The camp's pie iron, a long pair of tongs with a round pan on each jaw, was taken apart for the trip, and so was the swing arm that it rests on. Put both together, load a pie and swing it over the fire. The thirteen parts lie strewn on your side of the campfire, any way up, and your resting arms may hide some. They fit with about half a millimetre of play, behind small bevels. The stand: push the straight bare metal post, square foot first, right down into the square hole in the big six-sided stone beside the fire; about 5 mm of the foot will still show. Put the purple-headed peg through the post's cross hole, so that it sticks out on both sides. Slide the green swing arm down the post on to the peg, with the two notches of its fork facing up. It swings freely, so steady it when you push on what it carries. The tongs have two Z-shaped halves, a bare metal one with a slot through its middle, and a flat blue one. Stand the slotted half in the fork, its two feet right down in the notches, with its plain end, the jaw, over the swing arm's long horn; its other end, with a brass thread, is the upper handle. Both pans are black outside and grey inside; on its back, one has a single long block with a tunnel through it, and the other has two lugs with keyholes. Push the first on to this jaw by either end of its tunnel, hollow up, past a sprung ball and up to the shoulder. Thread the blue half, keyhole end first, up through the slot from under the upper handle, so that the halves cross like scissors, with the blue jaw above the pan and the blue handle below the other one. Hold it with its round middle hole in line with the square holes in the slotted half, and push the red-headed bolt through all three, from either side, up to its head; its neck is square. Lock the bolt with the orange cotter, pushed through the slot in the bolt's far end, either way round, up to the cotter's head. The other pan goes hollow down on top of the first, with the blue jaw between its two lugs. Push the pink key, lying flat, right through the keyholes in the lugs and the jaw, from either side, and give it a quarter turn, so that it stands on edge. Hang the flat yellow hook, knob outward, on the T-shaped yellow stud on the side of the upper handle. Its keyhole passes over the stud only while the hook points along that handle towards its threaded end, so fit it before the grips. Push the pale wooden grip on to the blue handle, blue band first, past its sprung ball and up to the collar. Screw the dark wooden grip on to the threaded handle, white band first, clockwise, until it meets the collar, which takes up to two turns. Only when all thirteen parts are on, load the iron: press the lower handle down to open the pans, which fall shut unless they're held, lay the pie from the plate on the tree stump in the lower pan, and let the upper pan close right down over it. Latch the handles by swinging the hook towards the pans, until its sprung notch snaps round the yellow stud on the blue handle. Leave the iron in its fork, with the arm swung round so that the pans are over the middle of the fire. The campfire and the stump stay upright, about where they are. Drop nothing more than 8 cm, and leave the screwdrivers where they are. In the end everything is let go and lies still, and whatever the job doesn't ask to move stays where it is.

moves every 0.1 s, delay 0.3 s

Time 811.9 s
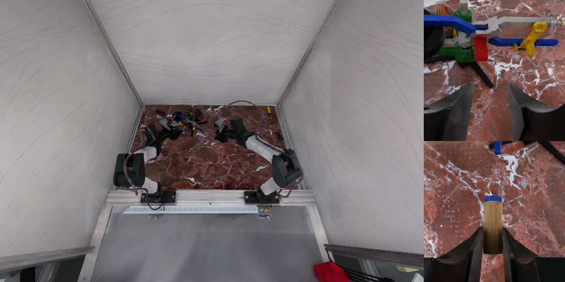C559 R511705387425552542546495588019 L456702399566515574575482437036

R488508517502505499490 L499496507492503493500
R488508517502504500490 L499496507493503493500
R488506518502504500490 L499496506494502493500
R491503518502504500490 L501496504495502495500
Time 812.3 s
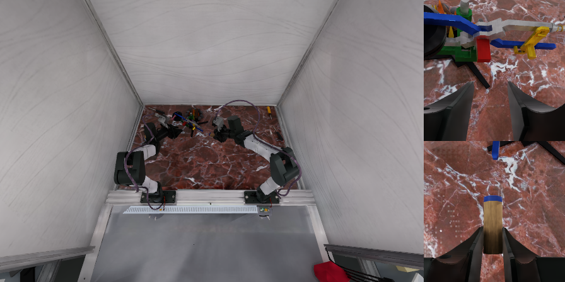C559 R509706388427553542548496588019 L455702400567515572573474437036

R492501517503505501490 L503496503497502496500
R493500516503505501490 L503494503499503498500
R493501515503504501490 L503494503499503498500
R493501515503504501490 L503494503
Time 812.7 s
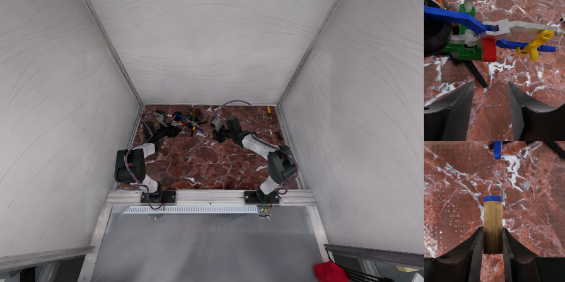C559 R508708388427554541547497588019 L454702401568516572572467439036

R494500514503504501490 L502495503
R496499510503503501490 L501499501
R498497506
R499497503
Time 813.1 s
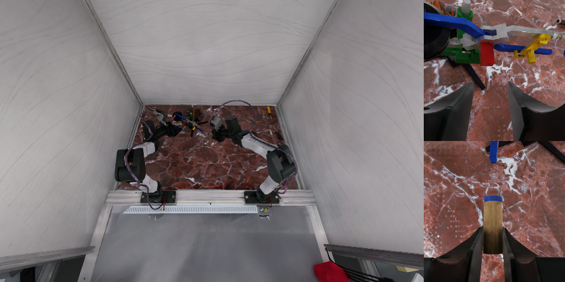C559 R507709390428554543549496587019 L454701402569515570571466438036

hold
hold
hold
hold
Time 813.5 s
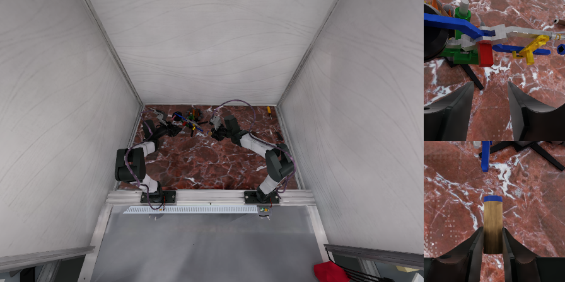C559 R506708392428552547551494586019 L455701401570516569570464438036

L503496503501498508516
L506494506501497516516
L508494508499496522511
L509494506499495526500
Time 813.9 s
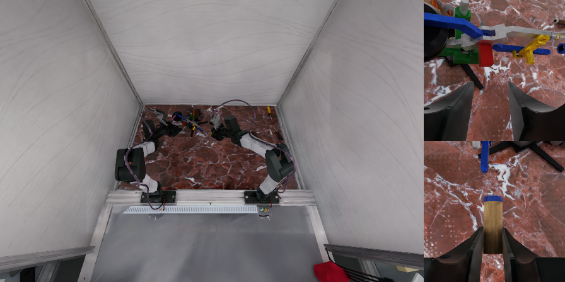C559 R506708392428552547551494586019 L455701401570516569570464438038

L506503504496495527500
L501514503493494528500
L499517503491493529500
L499515503492493529500
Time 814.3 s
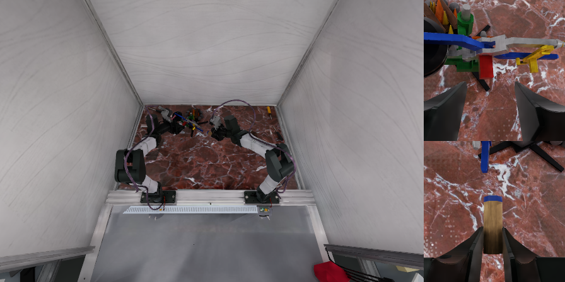C559 R506708392428552547551494586019 L458699405566528570575475439051

L500515503492494529500
L500516502491495528500
L497516504493495521500
L495514505496495514500
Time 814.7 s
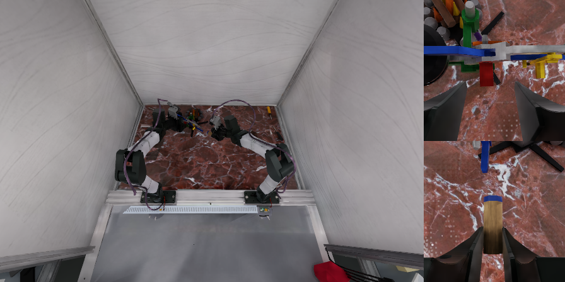C559 R506708392428552547551494586019 L461699407555545571582490443051

L495512505499496508500
L496507505500497505500
L499505506501498503500
L500505506501499503500
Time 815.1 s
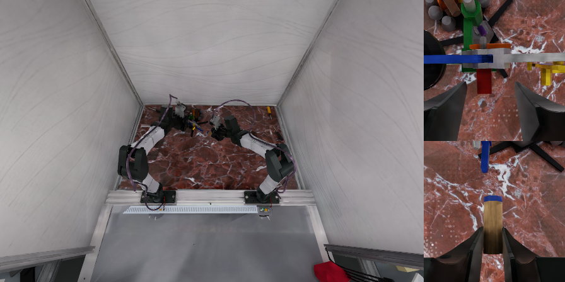C559 R506708392428552547551494586019 L462702409544558569584499446051

L501506506500499502500
L501503506
L501500505
L501497504503499502500
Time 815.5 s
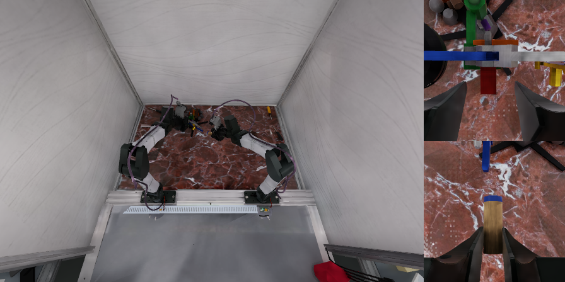C559 R506708392428552546551495586019 L461705409542560568585500447051

L501496503503500502500
L500497503503499502500
L501497503503500502500
L501497503503500502500
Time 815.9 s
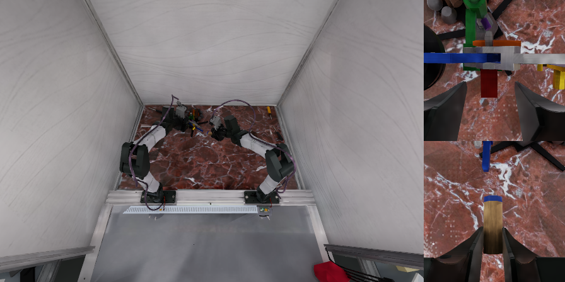C559 R506708392428552546551495586019 L462706410542561567585499447051

L501496503
L501497503
L501497502
L501498501
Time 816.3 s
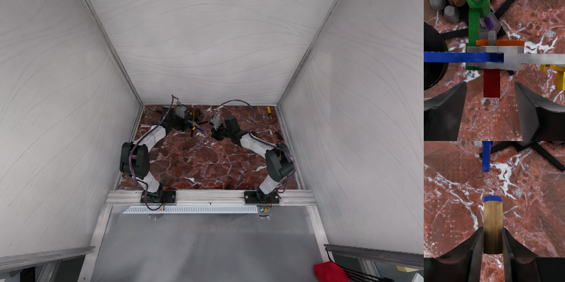C559 R506708392428552546551495586019 L461706410540561568586500449051

hold
hold
hold
hold
